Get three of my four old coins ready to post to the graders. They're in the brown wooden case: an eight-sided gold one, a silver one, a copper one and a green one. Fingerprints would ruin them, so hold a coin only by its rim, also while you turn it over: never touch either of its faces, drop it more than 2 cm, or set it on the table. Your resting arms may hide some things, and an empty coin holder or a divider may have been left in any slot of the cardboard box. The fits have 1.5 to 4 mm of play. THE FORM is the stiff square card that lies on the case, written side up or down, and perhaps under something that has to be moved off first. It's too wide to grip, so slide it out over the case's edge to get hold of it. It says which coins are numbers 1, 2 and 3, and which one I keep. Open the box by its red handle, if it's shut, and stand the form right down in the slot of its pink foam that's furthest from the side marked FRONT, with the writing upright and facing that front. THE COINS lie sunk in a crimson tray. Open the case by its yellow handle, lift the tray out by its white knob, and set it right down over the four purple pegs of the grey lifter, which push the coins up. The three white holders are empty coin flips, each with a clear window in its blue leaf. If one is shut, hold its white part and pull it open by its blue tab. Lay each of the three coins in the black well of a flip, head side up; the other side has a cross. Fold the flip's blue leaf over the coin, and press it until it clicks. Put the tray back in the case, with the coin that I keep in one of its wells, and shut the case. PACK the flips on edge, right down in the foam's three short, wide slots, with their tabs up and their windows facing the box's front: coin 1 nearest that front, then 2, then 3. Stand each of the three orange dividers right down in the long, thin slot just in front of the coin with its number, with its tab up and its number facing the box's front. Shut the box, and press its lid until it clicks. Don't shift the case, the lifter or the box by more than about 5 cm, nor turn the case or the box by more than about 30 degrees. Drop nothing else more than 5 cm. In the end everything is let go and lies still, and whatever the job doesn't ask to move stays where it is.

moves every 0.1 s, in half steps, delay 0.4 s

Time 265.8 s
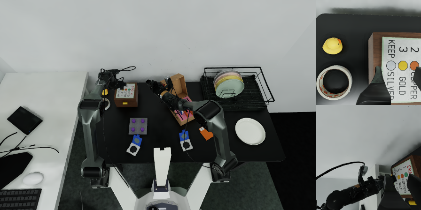C559 R485706413436517575526597501025 L434739424508594534600492498051

hold
hold
hold
L500508500
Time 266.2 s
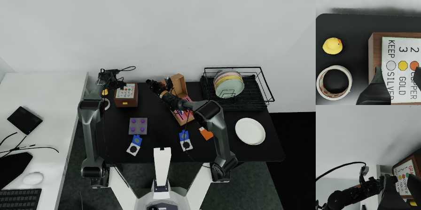C559 R485706414436515575525597502025 L434739424508594534600492498051

L500514500500500498500
L500514500
L500516498
L500518496
L500520496
L499522494
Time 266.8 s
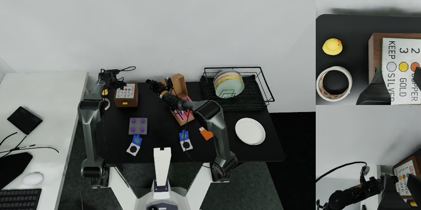C559 R485706414436515575525597502025 L434740425508593535600492498051

L499522494
L499518494
L499512494
L499508494
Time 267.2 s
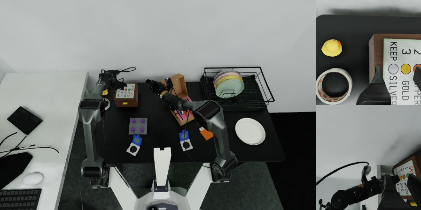C559 R485706414436515575525597502025 L434742425508593535600493498051

L499506494
L499506492
L499506494
L499506494
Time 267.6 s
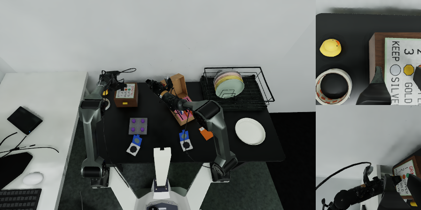C559 R485706414436515575525597502025 L434743425508593535600493498051

hold
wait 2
L510502497498502500500
L518502498
L528500497
